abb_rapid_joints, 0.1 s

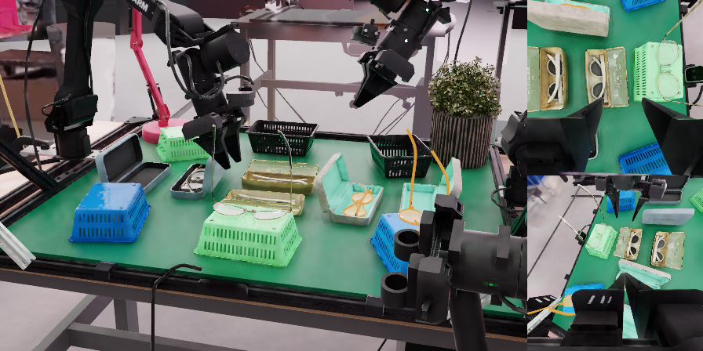R joints 7 70 63 -49 -15 -3, -78 -158 212, -32 51 -80, 94 30 -19, 0. L joints -20 105 76 -37 -2 -18, -145 58 109, -12 -40 -91, -99 3 11, 56. Camera -1178 -266 485, 91 23 -35, 25 -97 0
T_ROB_R: MoveAbsJ [6.6,70.1,62.7,-48.7,-15.3,-2.6], vmax, fine, tool0;
T_ROB_R: g_MoveTo 0.0;
T_ROB_L: MoveAbsJ [-19.8,105.0,75.6,-36.5,-1.8,-18.5], vmax, fine, tool0;
T_ROB_L: g_MoveTo 55.5;

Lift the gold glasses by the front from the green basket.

T_ROB_L: MoveAbsJ [-25.9,99.3,68.3,-30.6,-5.2,-22.8], vmax, fine, tool0;
T_ROB_L: g_MoveTo 62.0;
